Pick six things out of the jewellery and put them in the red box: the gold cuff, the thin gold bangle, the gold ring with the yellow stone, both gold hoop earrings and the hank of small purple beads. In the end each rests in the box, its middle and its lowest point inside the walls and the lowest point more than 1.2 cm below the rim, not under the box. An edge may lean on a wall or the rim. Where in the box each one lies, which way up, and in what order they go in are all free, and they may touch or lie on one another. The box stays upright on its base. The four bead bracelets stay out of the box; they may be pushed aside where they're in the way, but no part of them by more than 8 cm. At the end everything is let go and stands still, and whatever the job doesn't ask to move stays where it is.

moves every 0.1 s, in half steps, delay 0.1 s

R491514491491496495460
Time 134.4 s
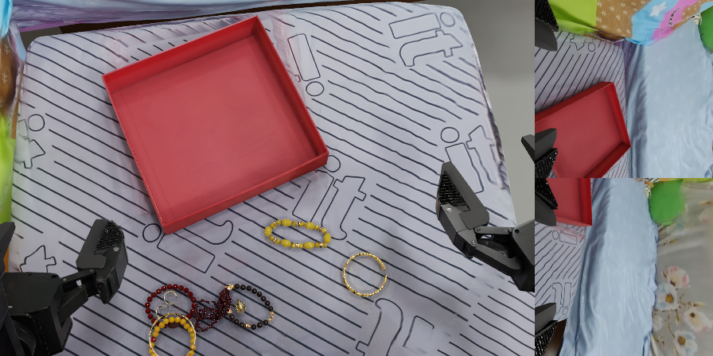C572 R556658314470529591595499532083e596630174 L446658294500560580600498502083e443644174

R482528483481494489460
R467542475471490481460e555512547
R457554465463484476461e557528578
R450558460458480471478
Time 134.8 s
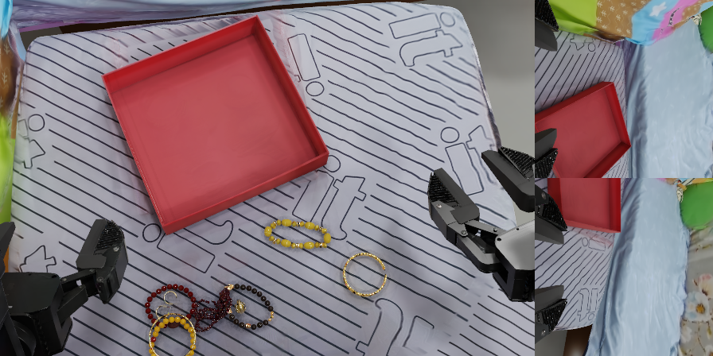C572 R552667309470549582593496537043e600632180 L446658294500560580600498502083e443644174

R446562457454482473488
R442562459452480470495
R446560459459478476500e527530690
R470534487473488480500
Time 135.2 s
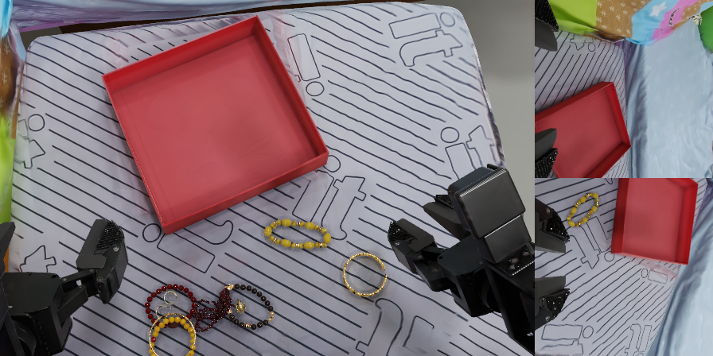C572 R541682298472578556585493552027e600643204 L446658294500560580600498502083e443644174

R480556475460488472500e534488689
R472576459443484461500e516476725
R465586448432480455500e517448760
R474596445425478446500e502424778
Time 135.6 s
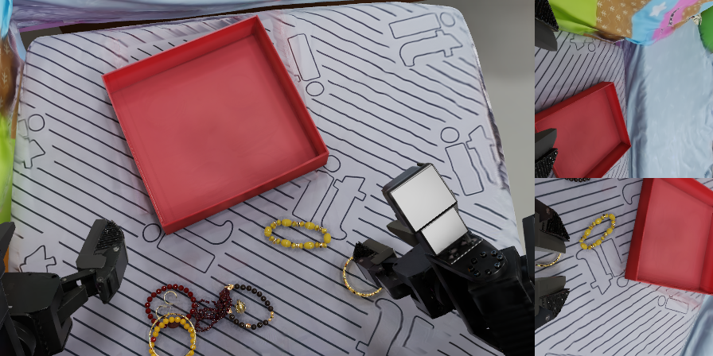C572 R531689293473587542580496559027e602643225 L446658294500560580600498502083e443644174

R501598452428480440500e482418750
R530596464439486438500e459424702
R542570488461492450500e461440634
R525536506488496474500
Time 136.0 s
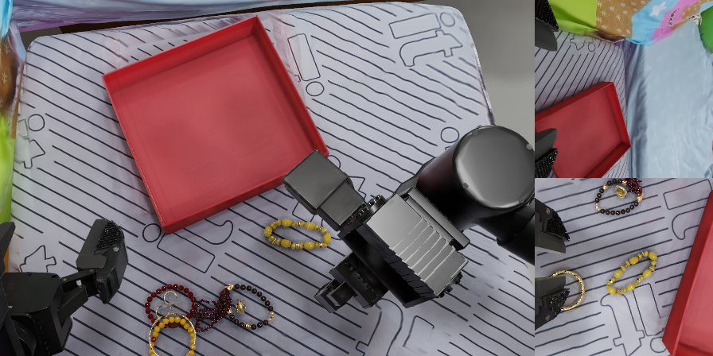C572 R525703283493600504572502569027e599635258 L446658294500560580600498502083e443644174

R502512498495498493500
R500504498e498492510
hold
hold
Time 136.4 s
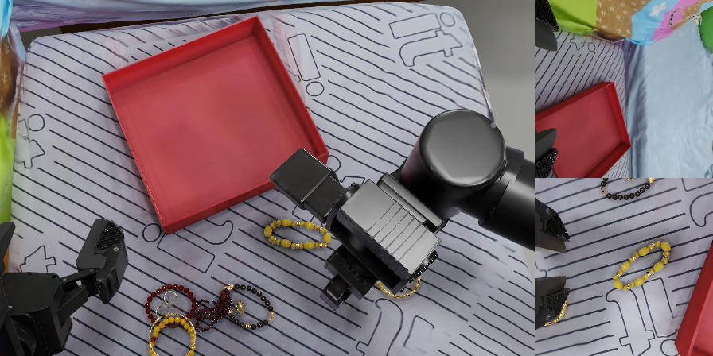C572 R527706283500600500571500570027e596632264 L446658294500560580600498502083e443644174

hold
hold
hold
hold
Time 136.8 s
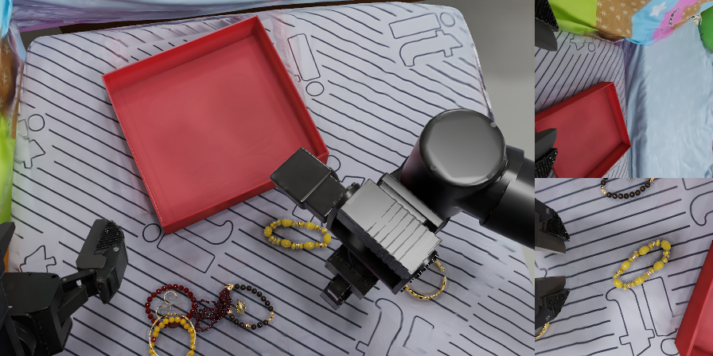C572 R527706283500600500571500570027e596631265 L446658294500560580600498502083e443644174

R518500499
R537500496
R564502492
R579500486e578458492
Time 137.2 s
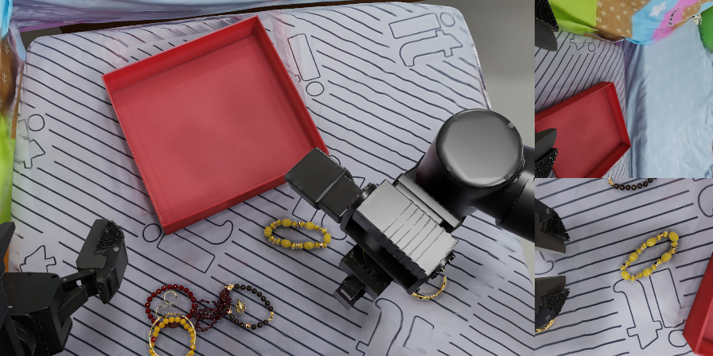C572 R534706283500600500571500570027e602629264 L446658294500560580600498502083e443644174

R573500487e575450499
R558498493
R534498491
R523500493
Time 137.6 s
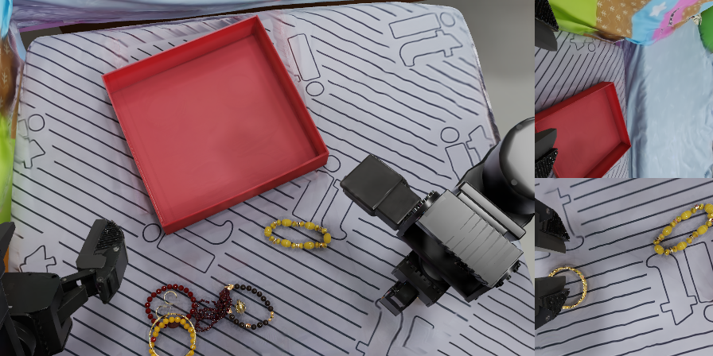C572 R546706281500600500571500570027e613623262 L446658294500560580600498502083e443644174

R509500495e512486504
R504500499e507488505
hold
hold
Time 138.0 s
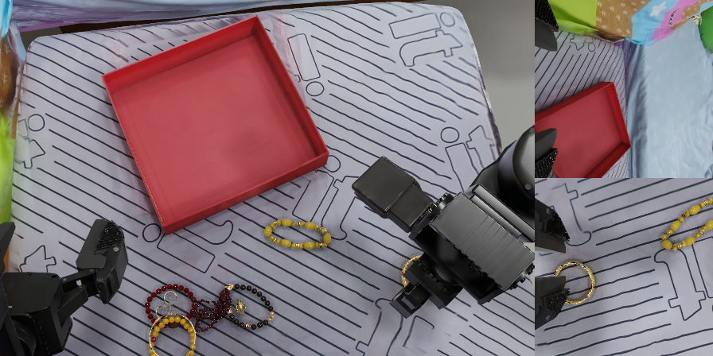C572 R548706281500600500571500570027e615621262 L446658294500560580600498502083e443644174

hold
R498506500
R498512500
R498510498
R499512496
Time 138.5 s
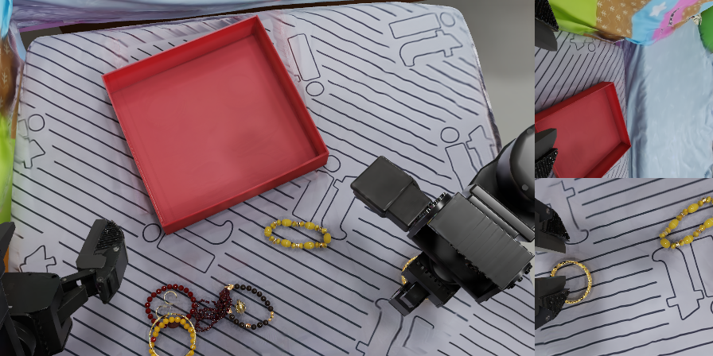C572 R548707281500600500571500570027e615621262 L446658294500560580600498502083e443644174

R496514497
R497510495e499494506
R499512494e501492506
R504512501
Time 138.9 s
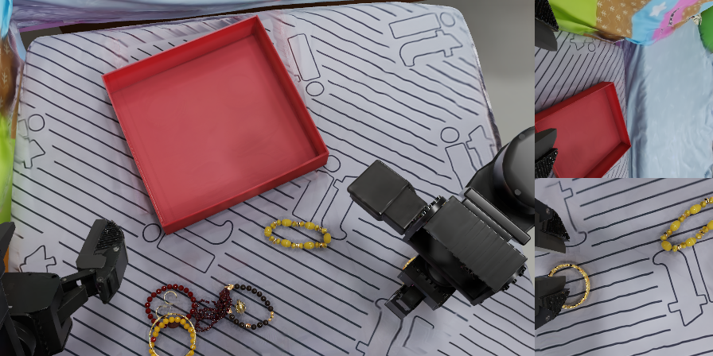C572 R547709281500600500571500570027e614621262 L446658294500560580600498502083e443644174

R502508498
R502510500
R500514498
R499512496
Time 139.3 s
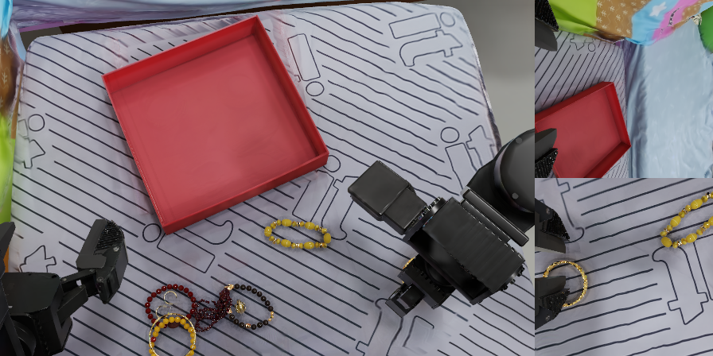C572 R548711282500600500571500570027e614621263 L446658294500560580600498502083e443644174

R499512494
R501516496
R501512494
R499512494
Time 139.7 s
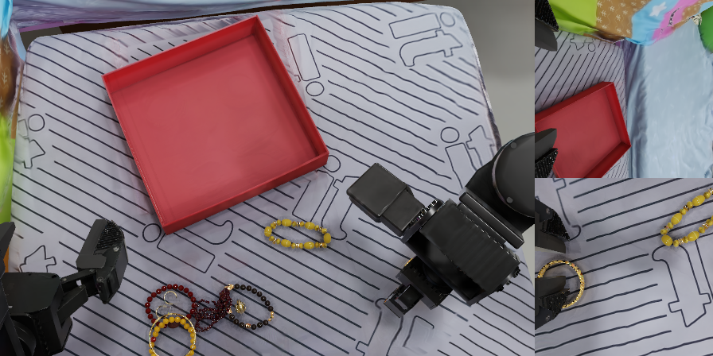C572 R548713282500600500571500570027e614622262 L446658294500560580600498502083e443644174

R499514494
R501512494
R501512494
R500500500
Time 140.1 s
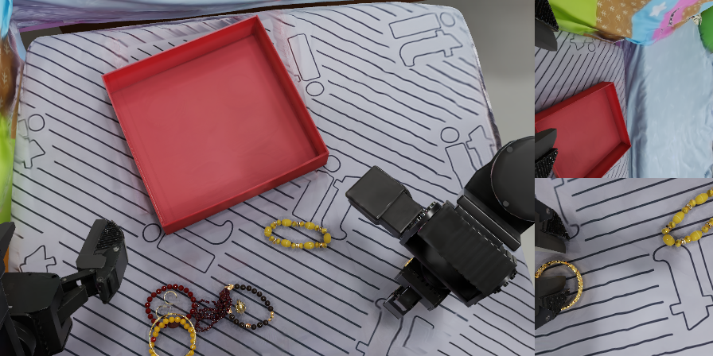C572 R548715281500600500571500570027e613622262 L446658294500560580600498502083e443644174

hold
hold
hold
hold
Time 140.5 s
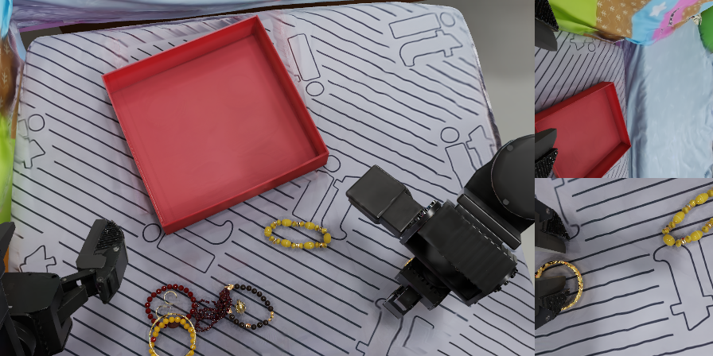C572 R548715281500600500571500570027e613622262 L446658294500560580600498502083e443644174

R500496500502500500494
R500492500502500500494
R500494498500500500488
R500498500500500500488
R500500500500500500489
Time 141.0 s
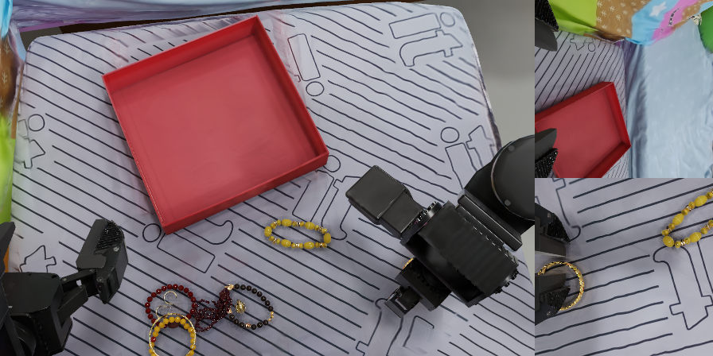C572 R547714281500600500571500570018e614622262 L446658294500560580600498502083e443644174

R502500500500500500491
R502500502500500500493
R500500502500500500495
R500498502500500500495
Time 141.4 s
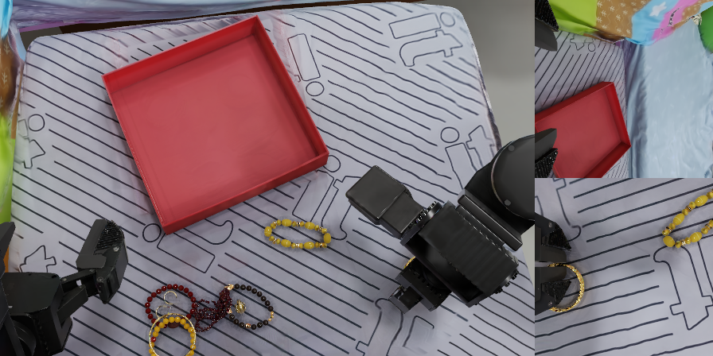C572 R548714281500600500571500570003e614622262 L446658294500560580600498502083e443644174

hold
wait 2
R500488500500500500504
R500476500
R499454504
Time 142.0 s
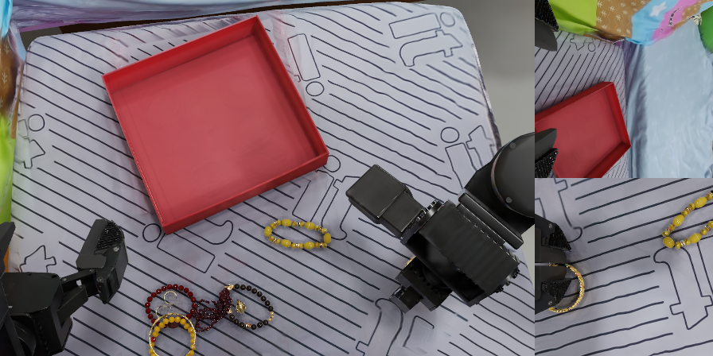C572 R548711281500600500571500570003e614621263 L446658294500560580600498502083e443644174

R497436506
R490440513
R487450516
R493474509e501478518
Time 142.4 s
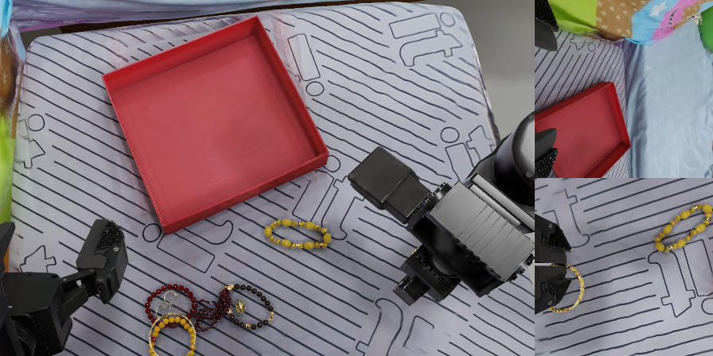C572 R546699283500600500571500570003e615618265 L446658294500560580600498502083e443644174

R497494504e502486510
hold
hold
hold
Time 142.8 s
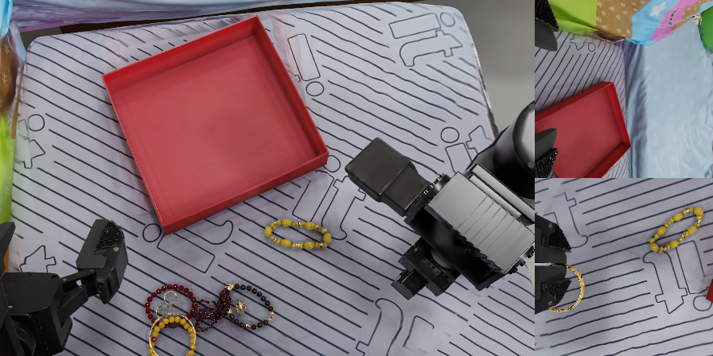C572 R546699283500600500571500570003e614616268 L446658294500560580600498502083e443644174

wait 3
R483496516
R467492531502500502500
R443486558
R430482574504500503500e432484558
R415482590508500503500e417478564
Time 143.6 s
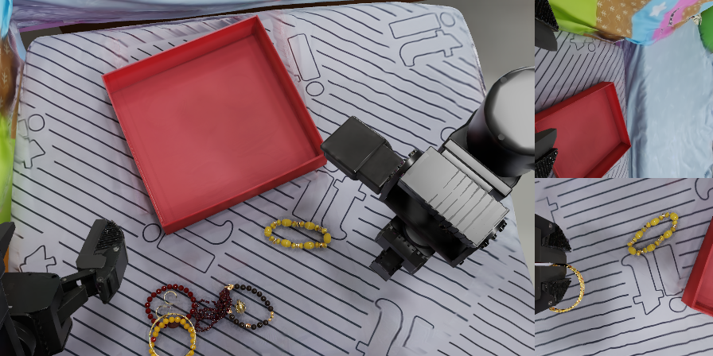C572 R537697291498600501571501571003e607616273 L446658294500560580600498502083e443644174

R412486598508500501500
R406492595506500501500
R410496597506502501500
R410500595504502503500
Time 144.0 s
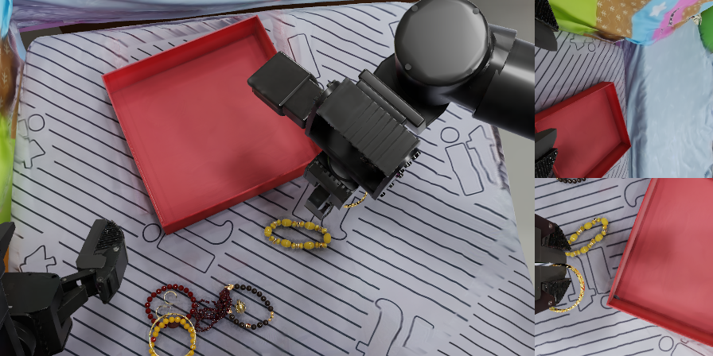C572 R517695310496600506570499571003e586612284 L446658294500560580600498502083e443644174

R410502597504502503500
R427526582504502503500
R444554562504502501500e396466502
R477570531e434488494
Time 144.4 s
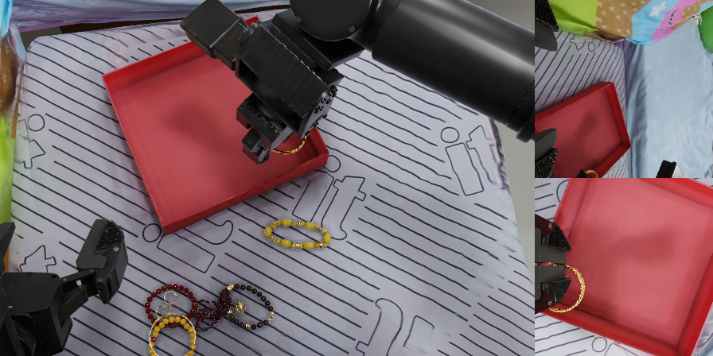C572 R499699327493599509570499571003e563607288 L446658294500560580600498502083e443644174

R499566518504500499500
R510550504
R504536490
R497518493500500500517
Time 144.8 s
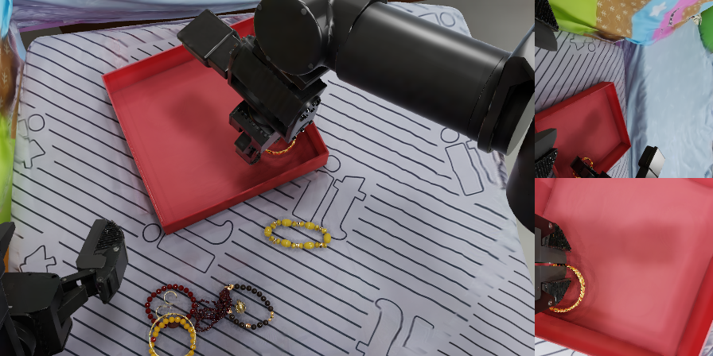C572 R498710331493599511570498571003e555606287 L446658294500560580600498502083e443644174

R501508496500502500517
R501504496500500500513
R501504496498500500505
R499504496
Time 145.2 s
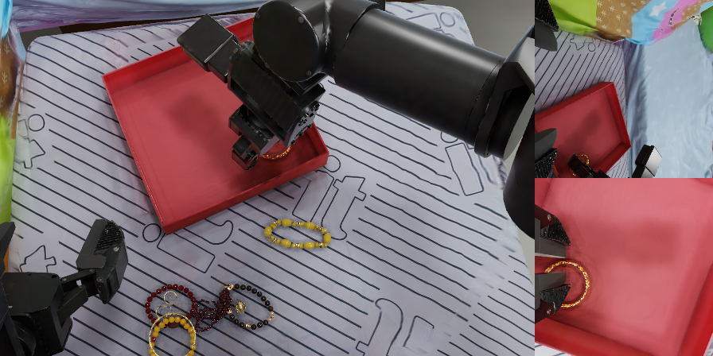C572 R498711331493599511571498571018e554607286 L446658294500560580600498502083e443644174

hold
hold
hold
R500478500504504501500 L509512495493508503466
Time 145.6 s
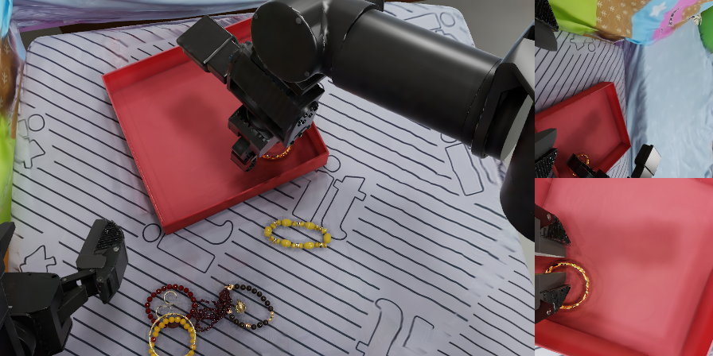C572 R497711330493599510571498571018e555607287 L446658294500560580600498502083e442644174

R500458500508506503500 L520526491489516508466
R496428499509510507540 L532540487482526513470e435488530
R495406495513512508540 L543556480475534516482e424488549
R519398495517514511540 L548562479471540520495
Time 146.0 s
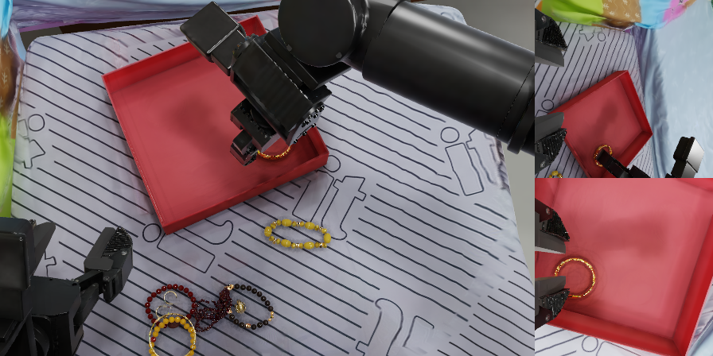C572 R499700331493598517575494566036e565609287 L452665291506569572599504488051e433642179

R544404491517514511538 L552566478468544521500
R581434488517516511526 L552566478468546521500
R596458482519514511516 L550570475468546523500
R613476479517516509506 L552570476468546523500e441448631
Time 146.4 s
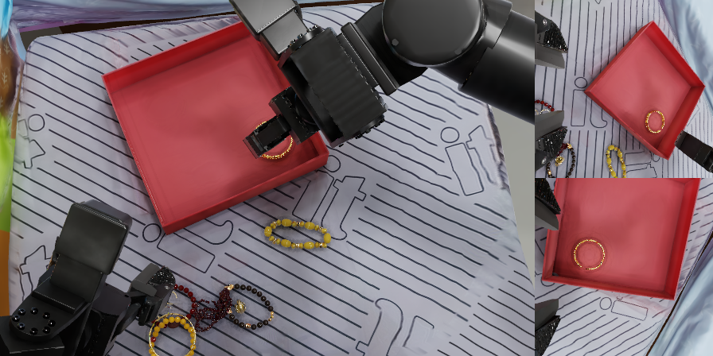C572 R512684330490595531583491555079e589611283 L463679285514585551589512456049e416635198

R607476476517516511500 L550570475468546523500e467448639
R610474481519516509500 L548570477468546523500
R609476478519514509500 L548568479470546524500
R600478479515514508500 L545564483472542522500
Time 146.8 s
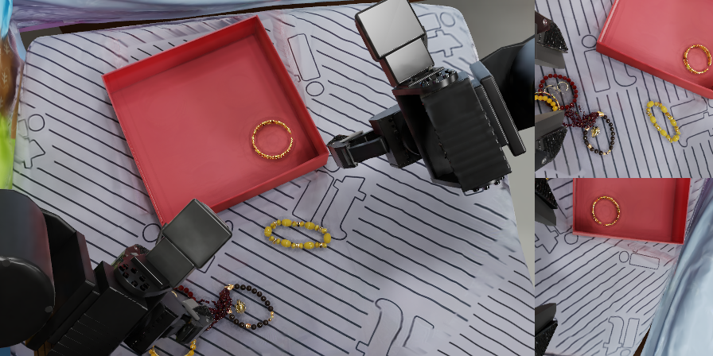C572 R539678327489588547590489541083e618609268 L475696278512597521565509424049e412626227

R594480480513514508500e587462420 L537560483475540520500
R575482485513510506500e565462431 L526548488479532517500e548462596
R563488485509508505500 L519538495483526516500
R538492490505506505500 L510526500490516511500
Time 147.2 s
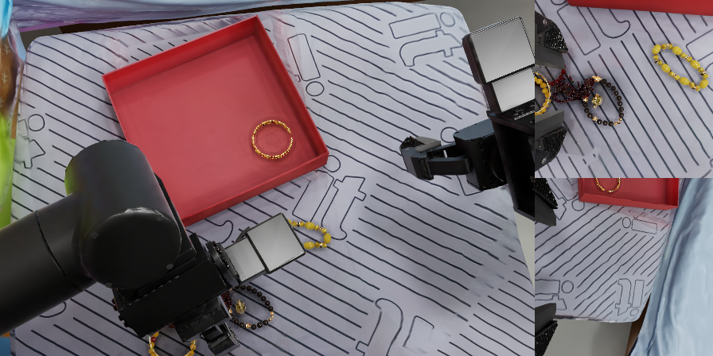C572 R555675324490583555594489533083e633603255 L482706275504600504546502411049e419620246

R525496496 L508514499495510507500
R509498497 L500506498497504504500e507478523
R504498501 Le498480514
L493500505
